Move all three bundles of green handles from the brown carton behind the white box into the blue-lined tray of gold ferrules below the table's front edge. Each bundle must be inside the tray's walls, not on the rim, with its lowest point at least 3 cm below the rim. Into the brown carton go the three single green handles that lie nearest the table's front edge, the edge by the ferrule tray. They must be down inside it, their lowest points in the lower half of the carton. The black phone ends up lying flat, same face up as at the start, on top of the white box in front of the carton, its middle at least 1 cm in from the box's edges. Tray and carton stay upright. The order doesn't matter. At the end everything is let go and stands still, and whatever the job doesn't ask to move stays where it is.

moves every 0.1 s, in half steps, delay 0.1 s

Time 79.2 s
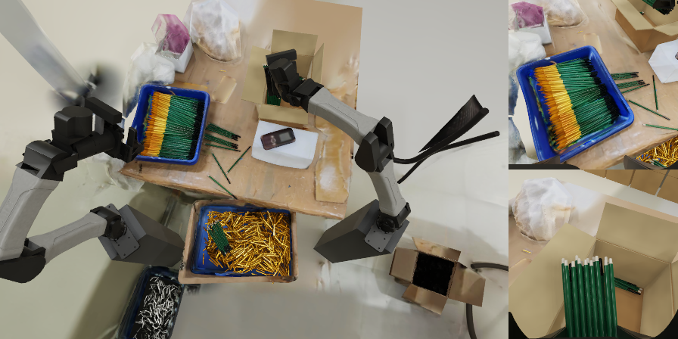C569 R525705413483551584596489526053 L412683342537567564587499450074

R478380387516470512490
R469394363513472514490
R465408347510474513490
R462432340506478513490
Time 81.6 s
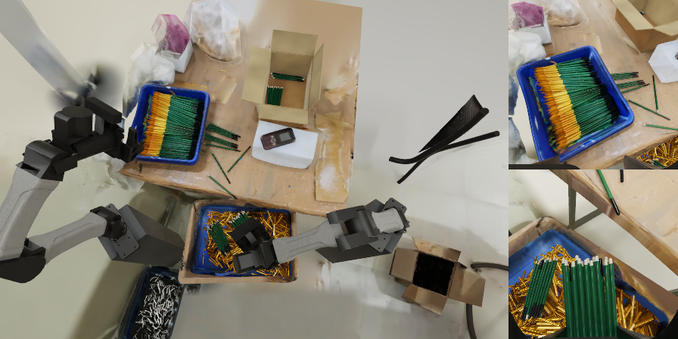C569 R499765284465570562581489558053 L412683342537567564587499450074

R448612451487502515490
R458602470490504513490
R465590485494504511490
R464558492494504511490
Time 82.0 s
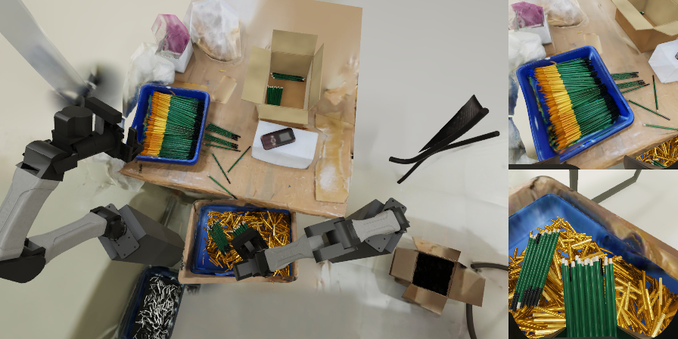C569 R500789281467572561581489557053 L412683342537567564587499450074

R461534496495502513490
R458512495495502513490
R459506496495502513490
R459496496497502512490
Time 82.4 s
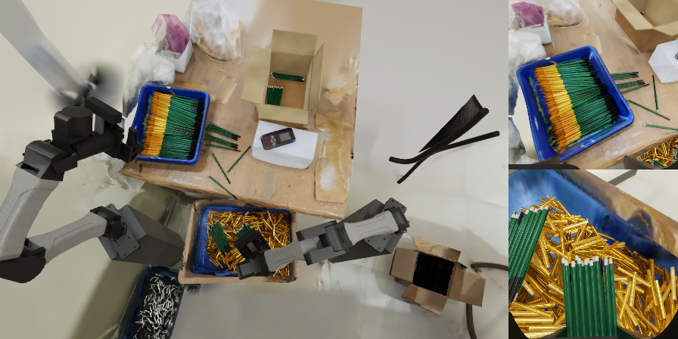C569 R502797282467572561581489557053 L412683342537567564587499450074

R459494496496502511490
R461492496496502511490
R463492495496502511490
R464492494495502509490
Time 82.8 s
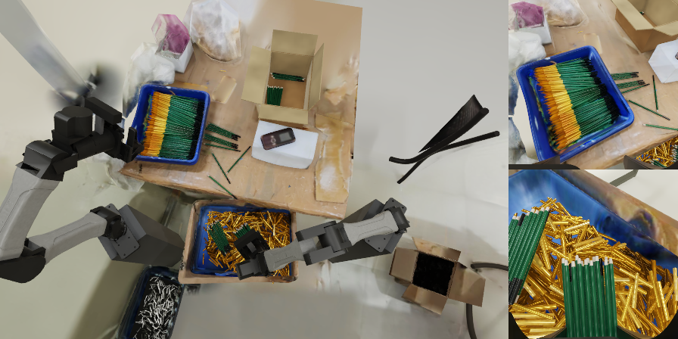C569 R501797282467572561581490557053 L412683342537567564587499450074

R464490494495502509490
R469490494495502509490
R479490496496500506490
R485492496
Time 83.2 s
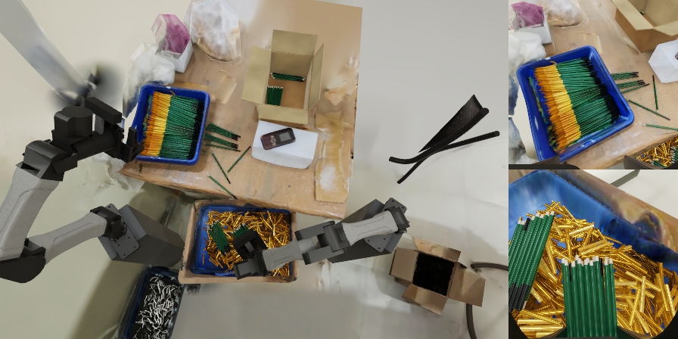C569 R498797282465572560582492556053 L412683342537567564587499450074

R489492496
R492492497
R495494498
R495494498
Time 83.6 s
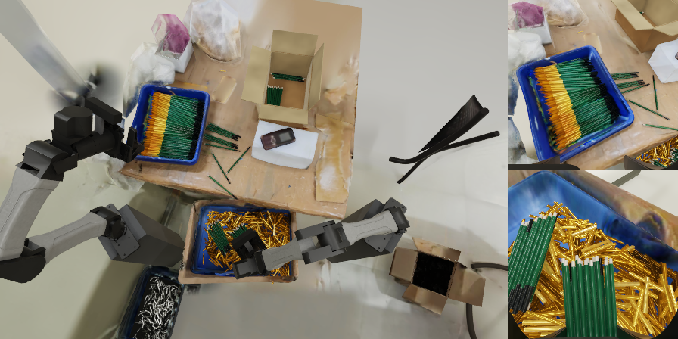C569 R497797281464572559582494557053 L412683342537567564587499450074

R496494500
R496494500
R498496501
R498496501
R498496501
R500496500
R500496500
R500496500
R500496500
R500496500
R500496500
hold
R500496500500500500514
R500496500500500500514
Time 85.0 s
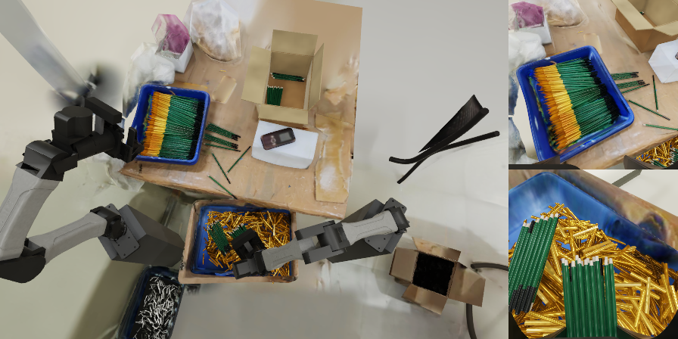C569 R497797281464572559582494557053 L412683342537567564587499450074

R500496500500500500513
hold
hold
hold
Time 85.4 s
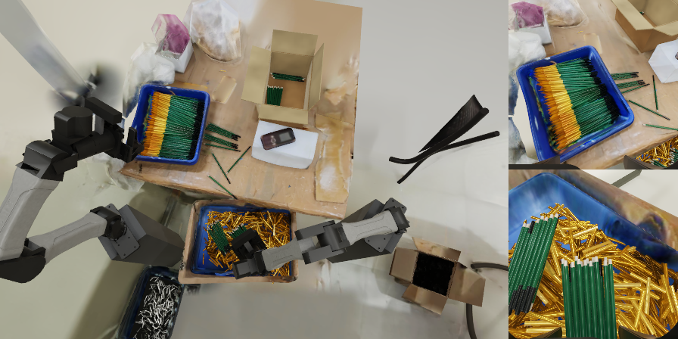C569 R497797281464572560582494557064 L412683342537567564587499450074

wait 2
R490480498500500504500
R482464493499500507500
R469440490497500512500
R458420488495500518500
R451392484494500520500
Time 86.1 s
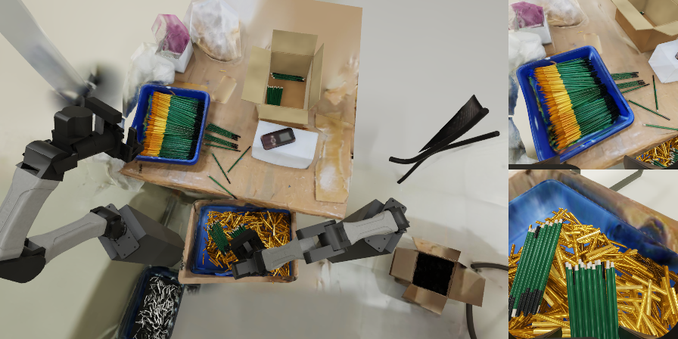C569 R494792280461571559582498557064 L412683342537567564587499450074

R451374484494500520500
R470368496496502515500
R484368507499502512500
R506368537501506506500
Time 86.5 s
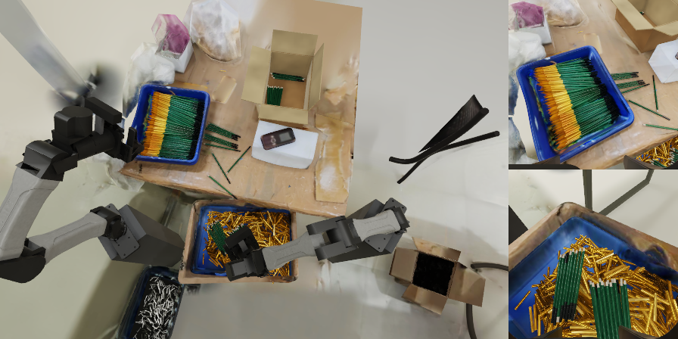C569 R487771278454569557582508556064 L412683342537567564587499450074

R527372565503512503500
R543380597504516498500
R548386612505518498500
R552392617507518497500
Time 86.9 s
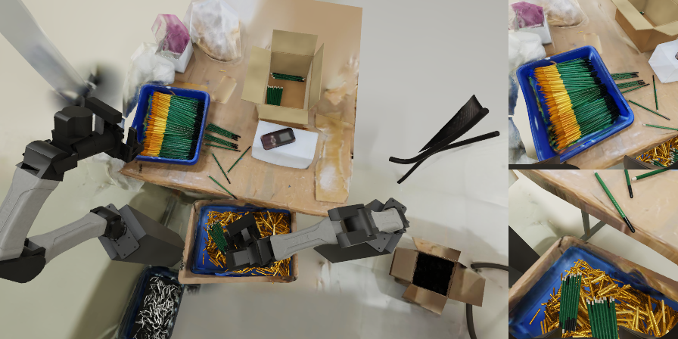C569 R491749290457567560586509550064 L412683342537567564587499450074

R556396615507516497500
R558402616507516497500
R561404617506516495500
R563410621508516492500
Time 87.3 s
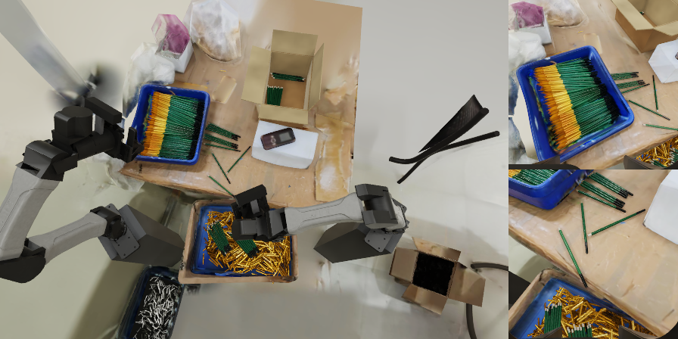C569 R498730309464565567591509541064 L412683342537567564587499450074

R563414623508516492500
R562420625508514492500
R561422626508514492500
R560424629506514493500
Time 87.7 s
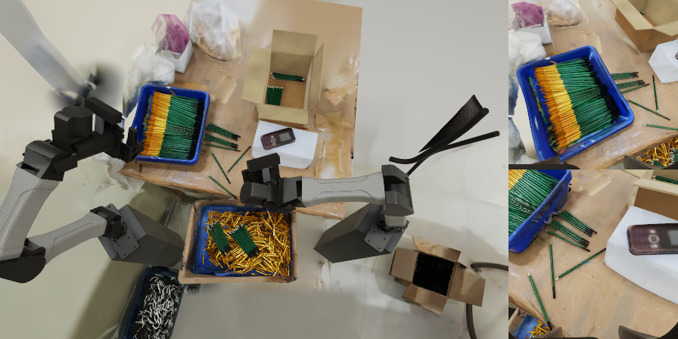C569 R508716331473563573595506531064 L412683342537567564587499450074

R556422631506514495500
R549422634505512498505
R549424634505510498505
R549436634503508497505
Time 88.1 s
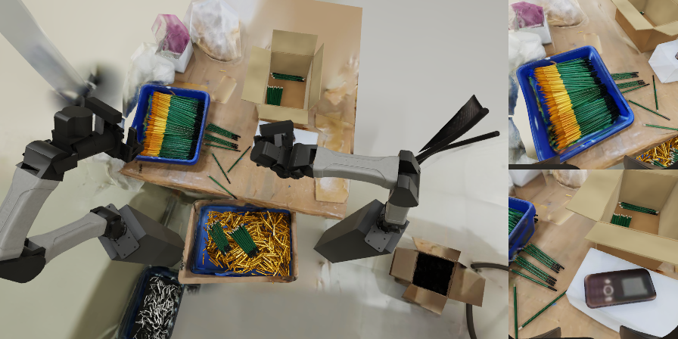C569 R517707352482561577598503520068 L412683342537567564587499450074

R548446632503506497500
R544460629502506495500
R540474629502504495500
R534492630501504493500
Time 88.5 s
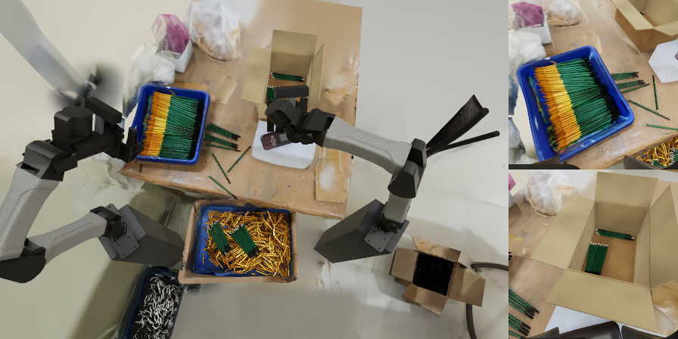C569 R527695375489558581599503511071 L412683342537567564587499450074

R531516633497504488500
R525530620494502487500
R520532605495500489500
R514528575494498492500
